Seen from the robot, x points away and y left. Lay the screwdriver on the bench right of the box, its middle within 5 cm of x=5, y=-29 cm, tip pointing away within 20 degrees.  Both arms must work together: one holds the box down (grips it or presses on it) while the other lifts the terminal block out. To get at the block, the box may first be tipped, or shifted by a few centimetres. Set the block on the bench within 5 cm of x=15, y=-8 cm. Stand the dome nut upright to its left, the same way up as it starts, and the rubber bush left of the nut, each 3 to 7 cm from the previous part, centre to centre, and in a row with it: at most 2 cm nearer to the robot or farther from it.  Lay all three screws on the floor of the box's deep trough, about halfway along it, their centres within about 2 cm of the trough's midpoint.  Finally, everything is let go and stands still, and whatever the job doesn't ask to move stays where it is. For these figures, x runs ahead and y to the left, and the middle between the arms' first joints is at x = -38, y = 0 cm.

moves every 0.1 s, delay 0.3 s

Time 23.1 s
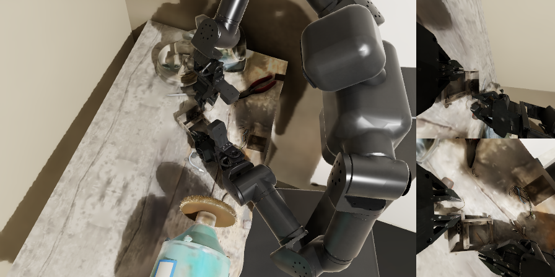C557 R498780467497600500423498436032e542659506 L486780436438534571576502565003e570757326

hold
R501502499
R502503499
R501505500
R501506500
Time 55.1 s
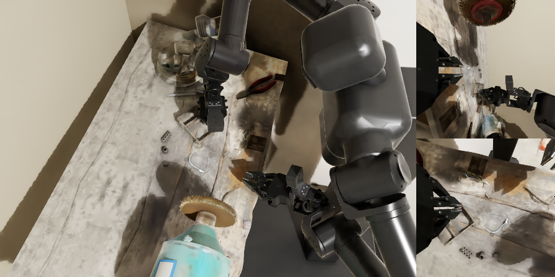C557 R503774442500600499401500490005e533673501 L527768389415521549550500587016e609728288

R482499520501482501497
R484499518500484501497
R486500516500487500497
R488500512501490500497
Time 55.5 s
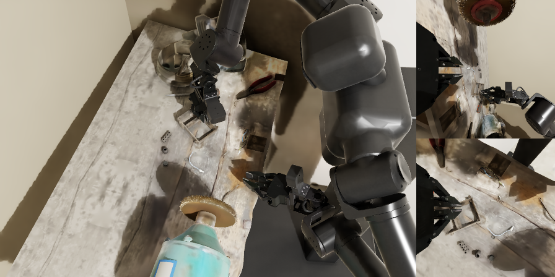C557 R496774449500600500407500462005e536667503 L527768389415521549550500587016e609728288

R492499507501495501497
R494499505500495500497
R494499505500494500497
R493499507500495501497
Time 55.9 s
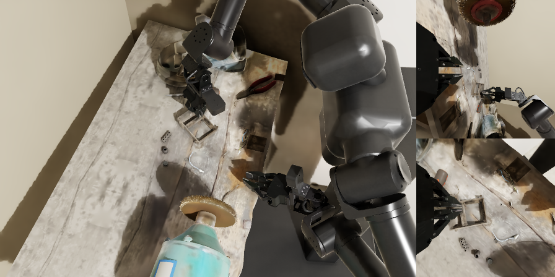C557 R492774454500600500415500447005e538667505 L527768389415521549550500587016e609728288

R494499506500494500497
R494499506500494500497
R493499506500495500497
R496500504500497500497
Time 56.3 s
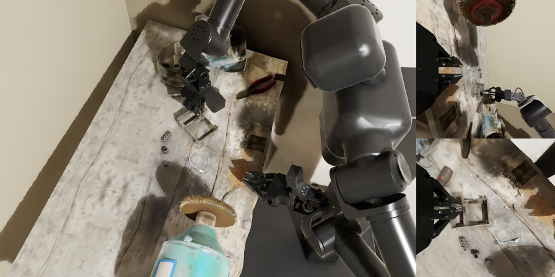C557 R490774456500600500420500440005e538667505 L527768389415521549550500587016e609728288

R497500503
hold
hold
hold
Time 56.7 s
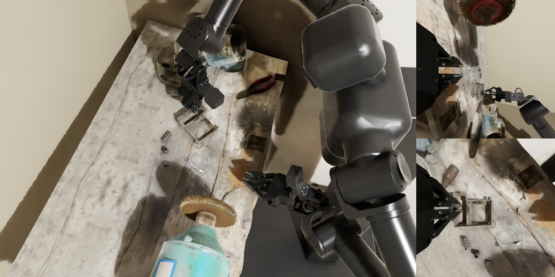C557 R488774457500600500424500435005e538667505 L527768389415521549550500587016e609728288

hold
R501503500
R502506499
R502510500
R500513501
R499509501
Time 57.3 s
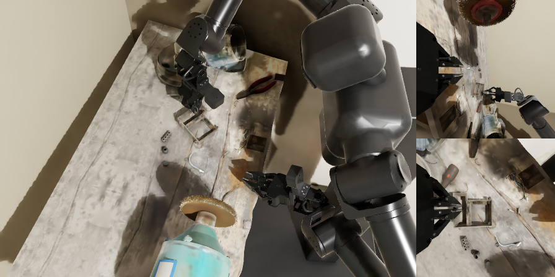C557 R488775458500600500424500435005e538667505 L527768389415521549550500587016e609728288

R500508501
R500508500
R500508500
R500507500
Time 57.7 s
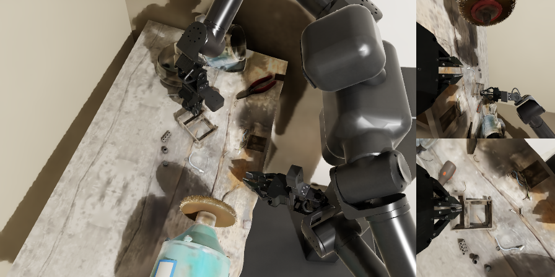C557 R488778458500600500424500435005e537669505 L527768389415521549550500587016e609728288

R499507500
R500508499
R500507499
R500504500
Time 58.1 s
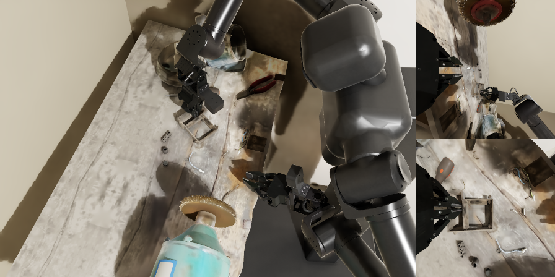C557 R488781458500600500424500435005e536671504 L527768389415521549550500587016e609728288

hold
hold
hold
hold
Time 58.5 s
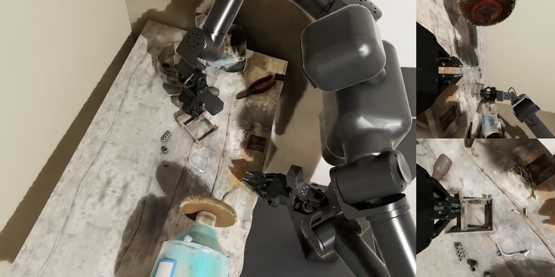C557 R488783458500600500424500435005e536672504 L527768389415521549550500587016e609728288

R500500499500500500514
R500500499500500500509
R500491500500501500507
R500482500
R502474496
R505471491500502501500
